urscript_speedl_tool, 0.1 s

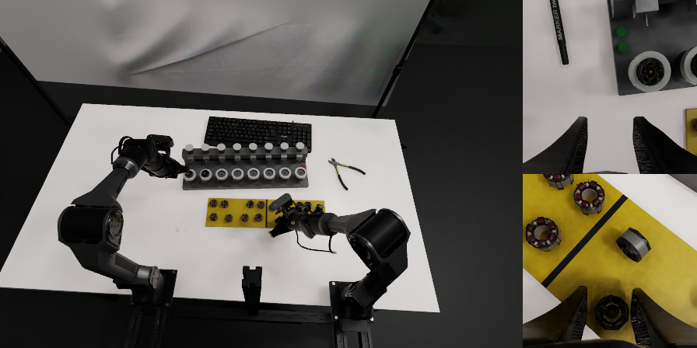R 89 950 375, -31 86 40, 79 1 61, 33. L -290 844 490, 3 97 25, 100 0 -10, 34. Camera 983, 2 86 50, 100 -2 0

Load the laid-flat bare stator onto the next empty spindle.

speedl(in_tool([0.015, 0.007, -0.048, -0.04, -0.63, 0.04]), a=5) # right
rq_move(171) # right
speedl(in_tool([0.000, 0.000, 0.000, 0.00, 0.00, 0.00]), a=5) # left
rq_move(171) # left
